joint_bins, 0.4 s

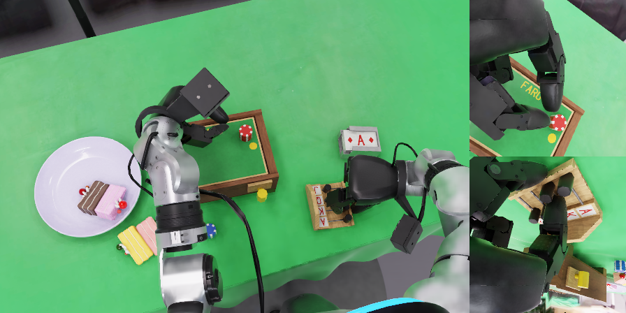R joints -44 -53 91 58 -62 -49 -78, 212 -217 15, 6 20 -98, 25 95 21, 19, tips 15 68 130, 14 95 125, -32 41 64. L joints -51 -8 10 30 58 29 -43, 379 -29 167, -28 -70 -66, -96 24 15, 6, tips 7 -79 119, 7 -92 127, -39 -44 57. Camera 72 59 771, 38 -13 -92, -34 -94 0

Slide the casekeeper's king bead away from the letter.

129 126 127 124 130 131 132 78 128 126 128 128 128 128 128 128 128 128 128 128 128 128 128 128 8 128 128 128 128 128 128 128 128 128
